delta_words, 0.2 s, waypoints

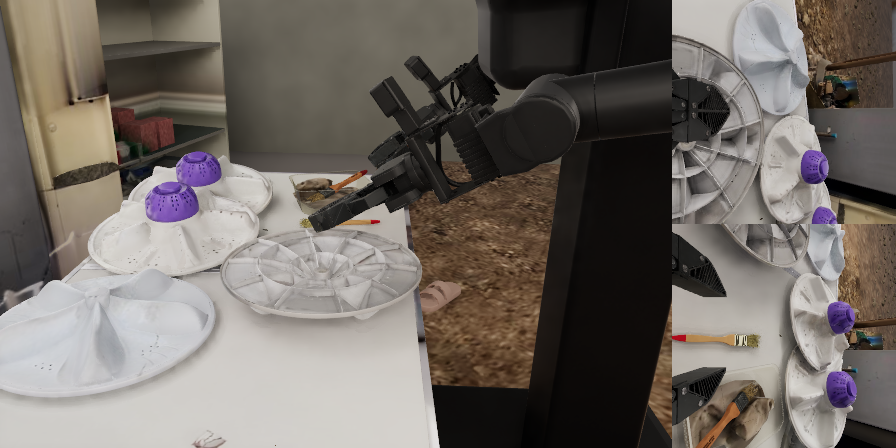R 78 311 1139, -78 61 -15, -14 6 99, 76. L -24 290 766, -81 52 26, 31 0 95, 0. Camera 436, 0 36 93, 100 0 0

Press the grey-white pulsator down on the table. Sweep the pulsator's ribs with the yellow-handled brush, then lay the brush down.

R right 7 down 4 near 3 cw 1 tipright 1 close 1 L right 6 down 3 away 4 tipaway 0
